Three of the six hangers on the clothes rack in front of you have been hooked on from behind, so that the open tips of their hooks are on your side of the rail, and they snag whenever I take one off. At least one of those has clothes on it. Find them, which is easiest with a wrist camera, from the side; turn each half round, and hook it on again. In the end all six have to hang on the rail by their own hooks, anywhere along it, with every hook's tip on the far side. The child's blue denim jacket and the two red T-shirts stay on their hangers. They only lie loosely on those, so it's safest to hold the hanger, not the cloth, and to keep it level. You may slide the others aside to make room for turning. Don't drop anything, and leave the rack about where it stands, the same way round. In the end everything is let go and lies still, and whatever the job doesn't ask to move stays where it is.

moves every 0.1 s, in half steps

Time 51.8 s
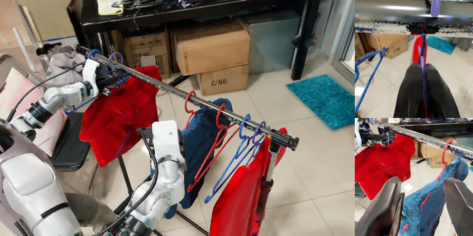C543 R486628377493522597600500507041e461623297 L439647467561522576578500438004e376647405

L515482493506502498497
L506482498506502498497
L506482498505502496497
L504484499505500496497
L504482499505500496497
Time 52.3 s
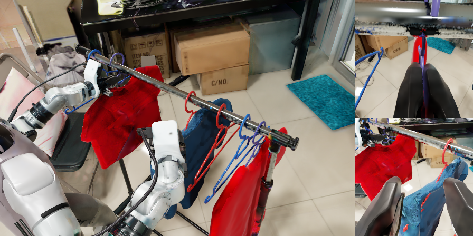C543 R486628377493522597600500507041e461623297 L440647466561521577578500438004e377647405

L504484499
L504490499
L503494500
hold
hold
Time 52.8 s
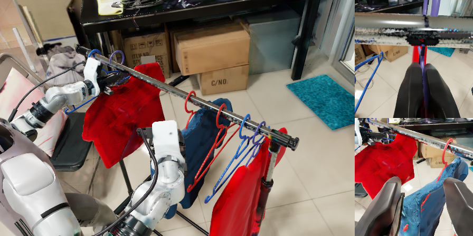C543 R486628377493522597600500507041e461623297 L440645466561519577578500438004e377647405

hold
hold
hold
hold
hold
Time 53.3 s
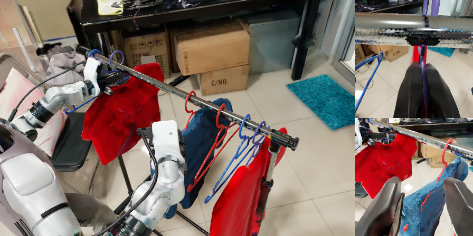C543 R486628377493522597600500507041e461623297 L440645466561519577578500438004e377647405

hold
hold
hold
hold
hold
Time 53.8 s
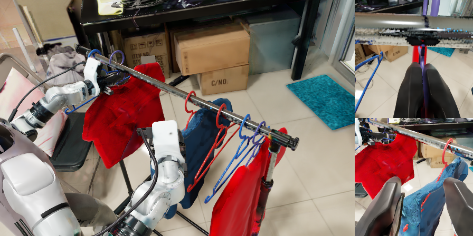C543 R486628377493522597600500507041e461623297 L440645466561519577578500438004e377647405

hold
hold
hold
hold
hold
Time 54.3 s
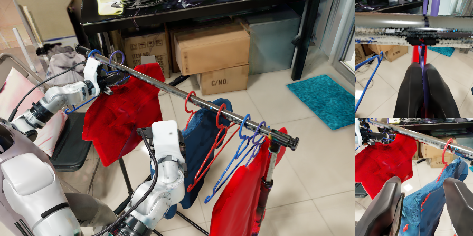C543 R486628377493522597600500507041e461623297 L440645466561519577578500438004e377647405

hold
hold
hold
hold
hold
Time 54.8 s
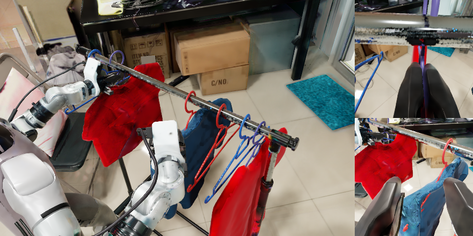C543 R486628377493522597600500507041e461623297 L440645466561519577578500438004e377647405

hold
hold
hold
hold
hold
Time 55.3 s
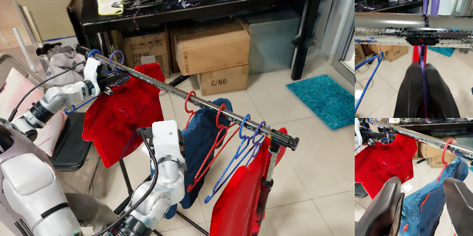C543 R486628377493522597600500507041e461623297 L440645466561519577578500438004e377647405

hold
hold
hold
hold
hold
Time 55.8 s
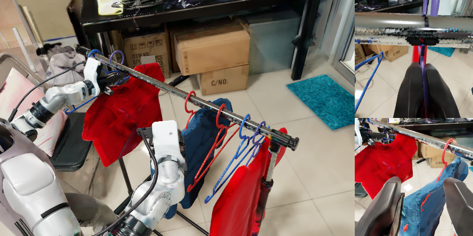C543 R486628377493522597600500507041e461623297 L440645466561519577578500438004e377646405

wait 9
L506500508
L514498517
L523502528
L526508533
L525516534
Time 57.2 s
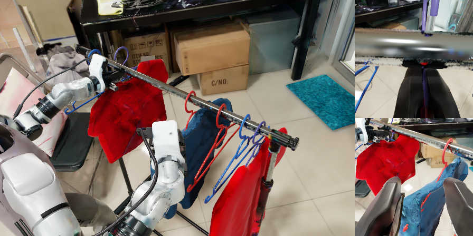C543 R486628377493522597600500507041e461623297 L444644471561519577578500438004e382644407

L523520535
L517532525
L510544515
L497556500
L491562489
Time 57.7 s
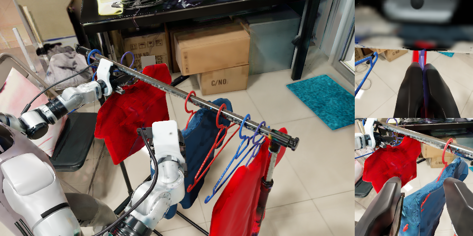C543 R486628377493522597600500507041e461623297 L446653475560520577579499438004e385644407

L481558474
L477554465
L470534453
L467512447506504498497
L462492440506504498497
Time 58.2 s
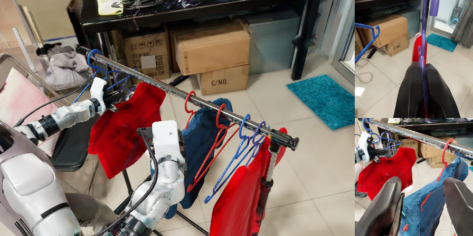C543 R486628377493522597600500507041e461623297 L439664466560521577579501438004e377650400

L463482438
R485496507499492498500 L464462434500520497497
R469492515499484498500 L467448434500536497497
R443488528497470500500 L466436430500550497497
R427484533496462501500 L468434423499556496497
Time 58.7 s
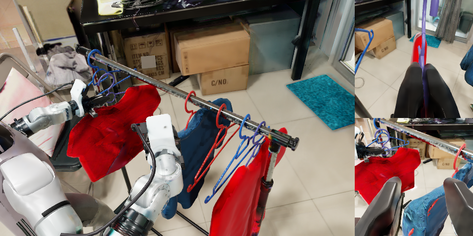C543 R480626381483523596598499518041e463622299 L429656452575520563564502423004e359649395

R418484535493458501500 L466434422497556497497
R418486535493458501500 L466434422496556495497
R417488534494458502500 L465434425498556494497e443456490
R417490534491460502500 L467436427498556494497e451458491
R418492533491460502500 L468436431499554496497
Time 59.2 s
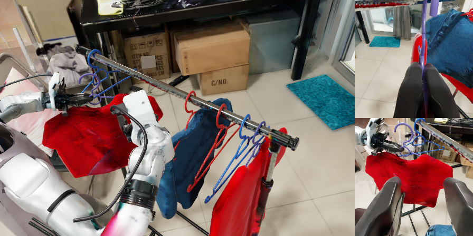C543 R463621389454526585588497548041e471619308 L422643436595520524525500403004e345639394

R418492533490460500500 L468440431499554498497
R420494531491460502500 L472442430499554498497
R421494533490460500500 L474444433499554498497
R423494532490460500500 L480446434497552497497
R424494533490460498500 L481452435496552498497
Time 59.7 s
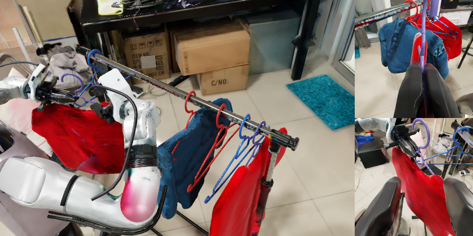C543 R444617397430530565568498574041e476616325 L418631420597519482481501402004e341630397

R427496533492462496500 L486458444494546499497
R428494535491462495500 L489464452496542501497
R441496529493468495500 L492476465493530501497
R458498524493476495500 L494486474491522502497
R453510528496488498495 L497496490491510502497
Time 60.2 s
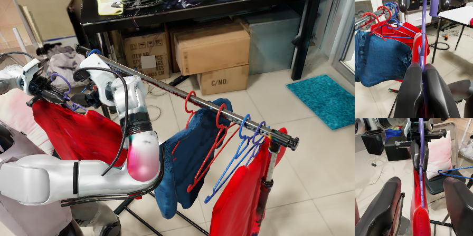C543 R430615403417534544547501588040e476614342 L417624410588518455454502411004e342626401

R438518535499496498495 L497500500494502502497
R443518531500500497493 L495502507494498502497
R458510524502500496495 L495502507494496502497
R477502513502500496465 L495502507494496502497
R488498507502500496467 L496502508494496502497
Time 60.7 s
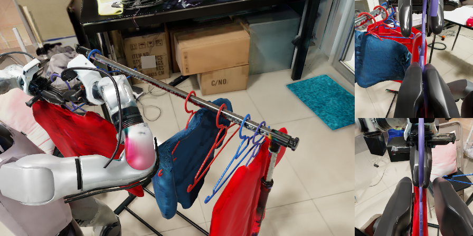C543 R421618407416534543546502589011e473616349 L417624409587518454454500411004e342625402

R495496504502500496482 L498500507
R495496504
R497496503
R497496503
R497496503
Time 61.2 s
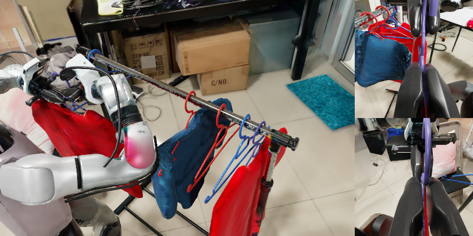C543 R421618408416535543546501589003e473616349 L417624410587518455454499411004e342625402

hold
hold
hold
hold
hold
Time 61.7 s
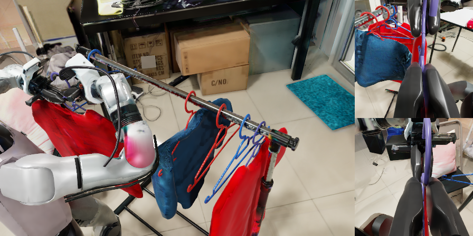C543 R420618408417535543546501589003e473615350 L417624410587517455454499411004e342625402

hold
hold
R500498500501498502514
R500500500501498502511
R500500500500498500507
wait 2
